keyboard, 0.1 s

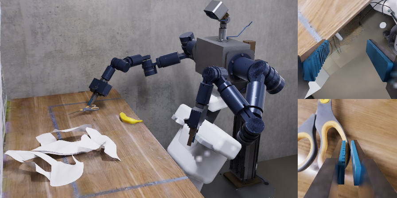R -363 782 2051, -50 77 -41, -62 1 78, 7. L 184 704 1391, -23 97 -10, 34 17 92, 47. Camera 825, 0 34 94, 100 0 0

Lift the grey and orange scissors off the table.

R> d17 r7 s14 x7 L> a3 w7 i1 q2 x1
